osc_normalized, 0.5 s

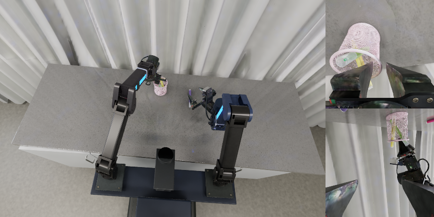R 454 -152 174, 76 64 -10, -63 77 10, 84. L 577 92 95, 37 -10 -92, 25 97 0, 25. Camera -88 9 1015, 45 2 -89, 5 -100 1

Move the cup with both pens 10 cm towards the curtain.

[0.000, 0.000, 0.000, 0.000, 0.000, 0.000, -1.00, 0.006, 0.265, 0.261, 0.013, 0.004, 0.006, -0.87]
